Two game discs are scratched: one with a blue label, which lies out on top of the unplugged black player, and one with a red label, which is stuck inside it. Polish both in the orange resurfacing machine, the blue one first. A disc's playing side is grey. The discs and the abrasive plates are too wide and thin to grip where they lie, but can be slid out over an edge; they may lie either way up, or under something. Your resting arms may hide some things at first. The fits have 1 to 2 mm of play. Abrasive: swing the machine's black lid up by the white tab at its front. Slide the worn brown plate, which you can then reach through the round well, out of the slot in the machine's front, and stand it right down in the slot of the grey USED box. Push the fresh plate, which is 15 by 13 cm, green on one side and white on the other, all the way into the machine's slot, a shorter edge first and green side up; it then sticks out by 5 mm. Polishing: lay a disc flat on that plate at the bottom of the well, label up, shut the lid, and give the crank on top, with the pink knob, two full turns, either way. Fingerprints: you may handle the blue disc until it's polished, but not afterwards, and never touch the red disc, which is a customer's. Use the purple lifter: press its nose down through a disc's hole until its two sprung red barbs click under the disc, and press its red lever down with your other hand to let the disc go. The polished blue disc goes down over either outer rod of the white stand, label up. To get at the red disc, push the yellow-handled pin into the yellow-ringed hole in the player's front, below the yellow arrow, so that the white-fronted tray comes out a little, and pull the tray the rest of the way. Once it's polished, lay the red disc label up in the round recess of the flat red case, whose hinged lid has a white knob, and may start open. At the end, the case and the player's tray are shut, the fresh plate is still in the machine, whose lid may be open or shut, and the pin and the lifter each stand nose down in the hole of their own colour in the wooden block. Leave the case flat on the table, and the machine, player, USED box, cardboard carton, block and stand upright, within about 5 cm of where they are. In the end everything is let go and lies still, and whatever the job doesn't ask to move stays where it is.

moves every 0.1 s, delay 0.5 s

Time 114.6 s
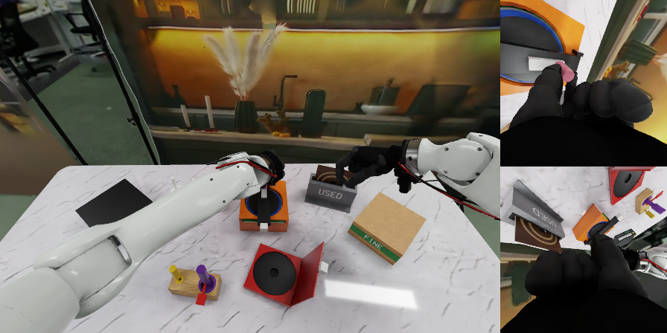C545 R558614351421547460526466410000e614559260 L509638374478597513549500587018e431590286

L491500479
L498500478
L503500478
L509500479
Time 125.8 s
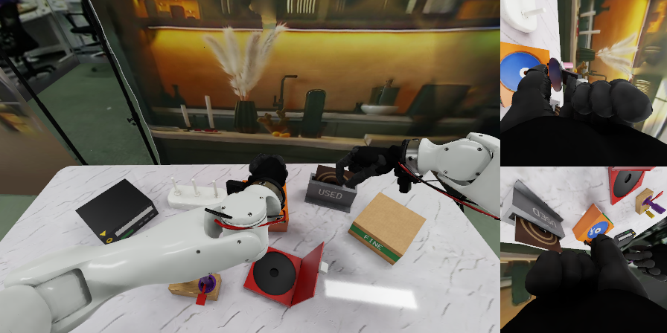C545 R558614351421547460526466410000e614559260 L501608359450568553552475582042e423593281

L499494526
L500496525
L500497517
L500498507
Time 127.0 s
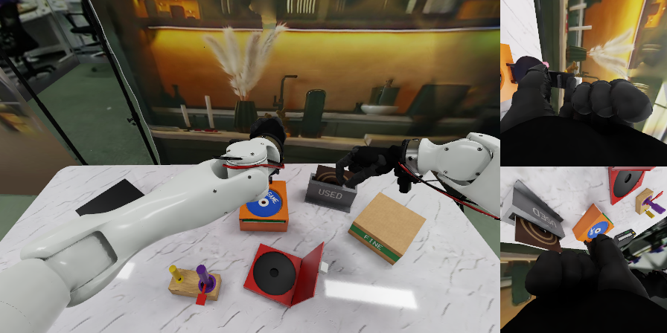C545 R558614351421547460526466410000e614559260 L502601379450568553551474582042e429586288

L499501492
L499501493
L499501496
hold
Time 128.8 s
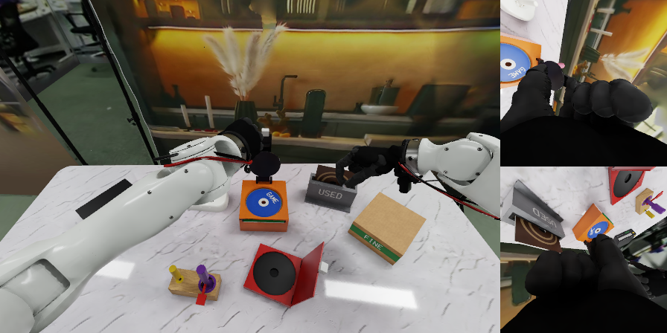C545 R558614351421547460526466410000e614559260 L488599366478590536542475587042e411591277

L474498476491499483500
L473501476491499484500
L473504475491499485500
L474509475491498486500
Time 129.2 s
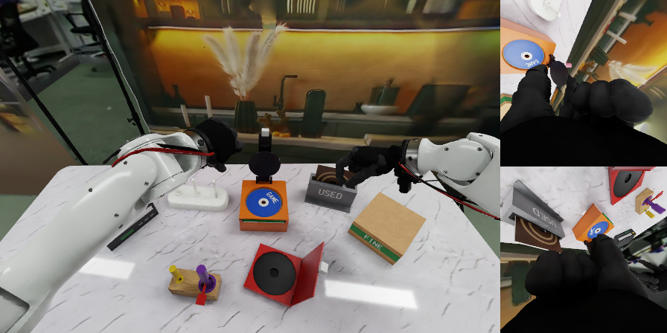C545 R558614351421547460526466410000e614559260 L478599359501597523536478590042e400592267

L475513475491498486500
L484510484494499491500
L484513484495499493500
L485516478494500489500
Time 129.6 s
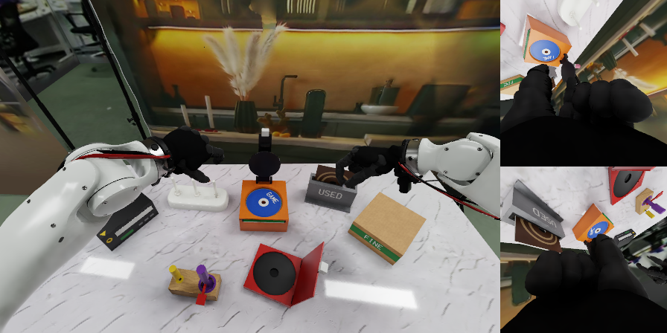C545 R558614351421547460526466410000e614559260 L469599348525596510532482593040e390592253

L485517482494499492500
L485520482495499493500
L485522480495500491500
L484525480493499492500
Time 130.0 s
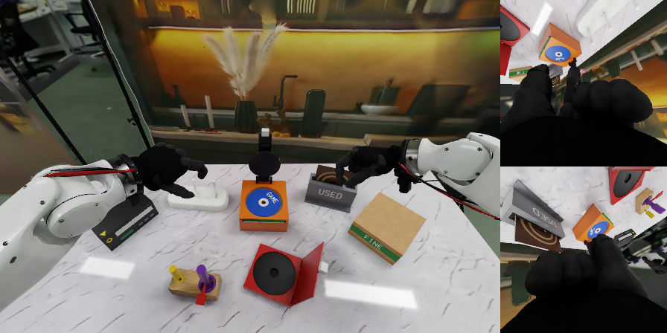C545 R558614351421547460526466410000e614559260 L462602340541591501528486595040e383589239

L485525481494499492500
L486527480494499492500
L485530479494499492500
L490519487496499495500
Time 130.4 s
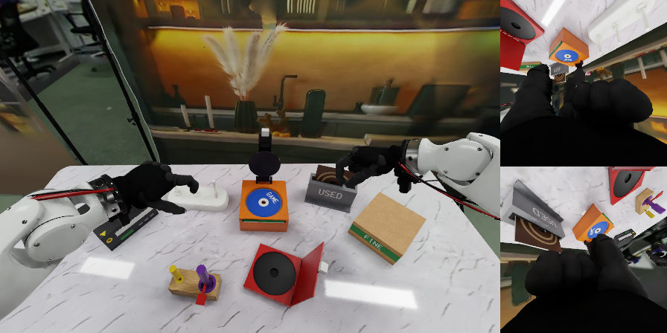C545 R558614351421547460526466410000e614559260 L457610331552585495528489595040e381587228

L490520487496498495500
L489523483496499492500
L487529481494499492500
L490520488496499495500
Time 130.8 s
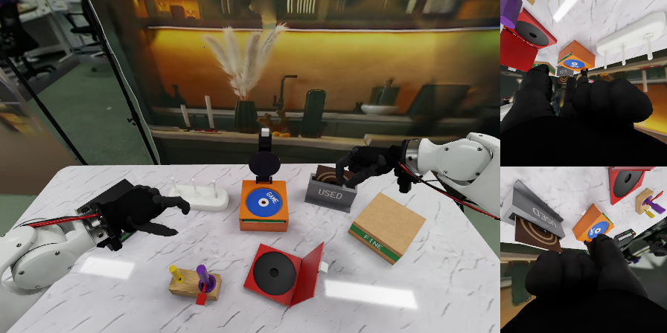C545 R558614351421547460526466410000e614559260 L452620323562578488527493596040e380585219

L492516490497499496500
L493515490497499496500
L492515490497499496500
L494512492498499497500
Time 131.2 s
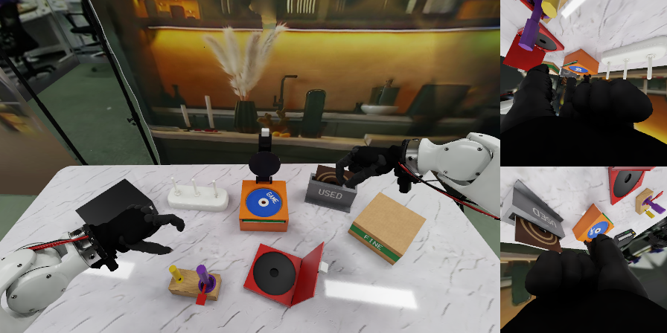C545 R558614351421547460526466410000e614559260 L449629316569571484526496596040e382585213

L495511494498499498500
L497508495498500498500
L497507496499500498500
L497506497499499498500
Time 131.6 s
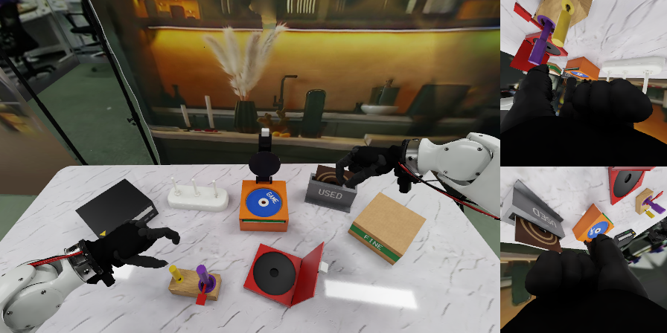C545 R558614351421547460526466410000e614559260 L446634312573566482526498597040e383585211

L497506497499499498500
L497506496499499498500
L498505498
L499502499
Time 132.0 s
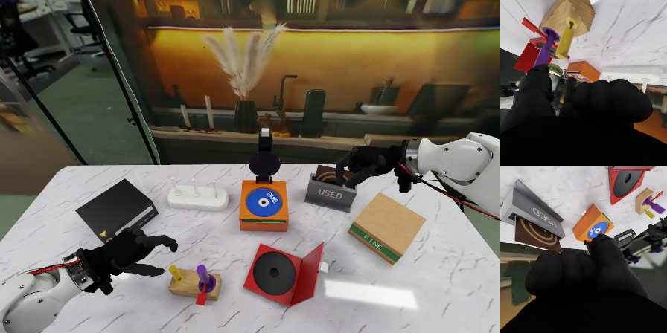C545 R558614351421547460526466410000e614559260 L445637309574564481526499597040e383586209

hold
hold
hold
hold
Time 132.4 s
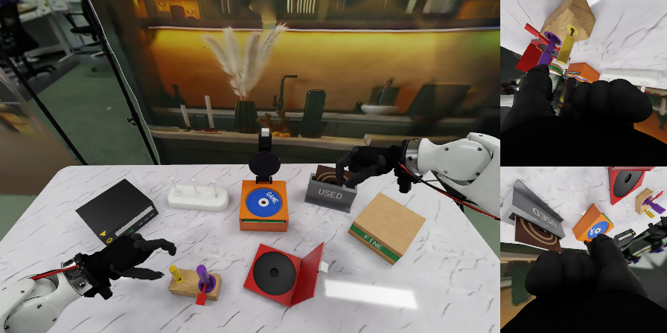C545 R558614351421547460526466410000e614559260 L444640308576562480525500597040e384586209

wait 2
L504509499
L507516498
L507513498
L506510500
L505510500
L505510499
L503507499
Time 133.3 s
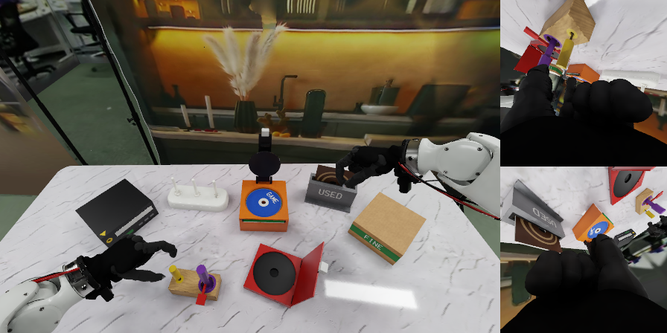C545 R558614351421547460526466410000e614559260 L445643307576562481525500597040e385588209

L503506499
L503506500
L504506499
L504507499
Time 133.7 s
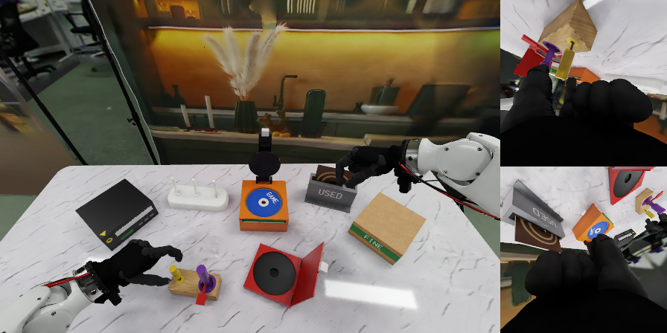C545 R558614351421547460526466410000e614559260 L447647307576562481524500597040e387590209

L503505500
L501502500
hold
L500501500500500500479
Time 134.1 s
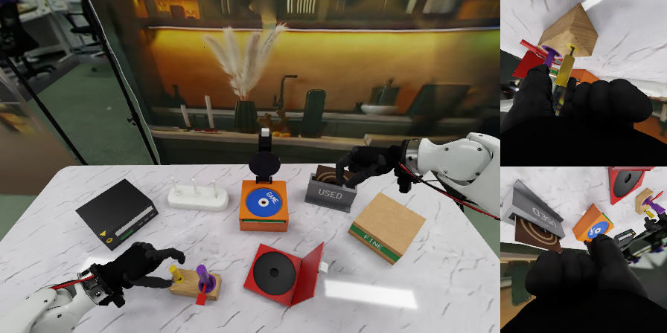C545 R558614351421547460526466410000e614559260 L448649307576562481525500597040e388592209

L500501501500500500479
L500501500500500500494
hold
hold
